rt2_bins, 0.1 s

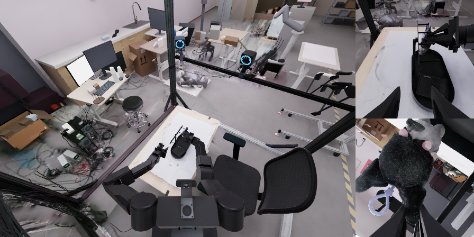R 681 -7 152, 71 65 -28, -66 48 -58, 14. L 506 155 210, 82 -46 -34, -49 -87 0, 40. Camera -102 25 1276, 66 2 -75, 0 -100 -2

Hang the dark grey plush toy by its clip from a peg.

0 128 128 128 128 128 128 255 128 128 128 128 128 128 155
